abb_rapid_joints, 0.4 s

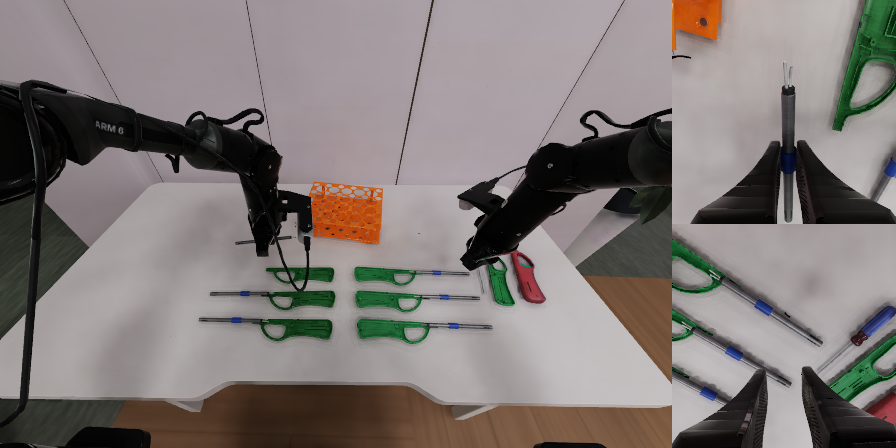R joints 3 99 -56 5 43 -34, 321 -267 92, 10 8 -99, 59 -81 0, 23. L joints -27 119 -81 13 51 49, 385 154 72, 15 11 -98, -98 -11 -16, 9. Camera 22 2 479, 71 1 -70, 2 -100 1
T_ROB_R: MoveAbsJ [2.6,98.9,-55.8,5.0,43.2,-33.6], vmax, fine, tool0;
T_ROB_R: g_MoveTo 23.4;
T_ROB_L: MoveAbsJ [-26.5,118.9,-81.0,13.3,51.1,49.2], vmax, fine, tool0;
T_ROB_L: g_MoveTo 9.0;

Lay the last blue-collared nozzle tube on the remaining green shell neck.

T_ROB_R: g_MoveTo 23.9;
T_ROB_L: MoveAbsJ [-25.6,122.9,-75.5,17.0,53.8,54.0], vmax, fine, tool0;
T_ROB_L: g_MoveTo 0.1;
